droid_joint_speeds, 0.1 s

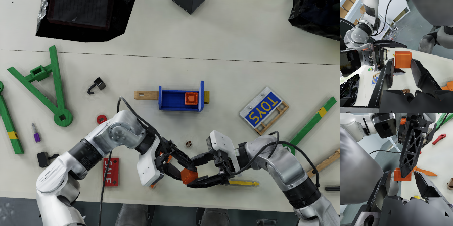R joints -42 -54 34 -10 59 44 68, 185 -23 115, -34 90 -27, 81 14 -56, 48. L joints -53 44 -54 12 -27 -46 -72, 185 -14 117, -45 -81 -37, -53 57 -63, 31. Camera 145 19 834, 24 2 -97, 10 -100 0

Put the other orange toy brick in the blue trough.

[0.01, -0.01, -0.02, -0.02, 0.01, 0.00, -0.02, 0.46, 0.00, 0.00, 0.00, 0.00, 0.00, 0.00, 0.00, 1.00]
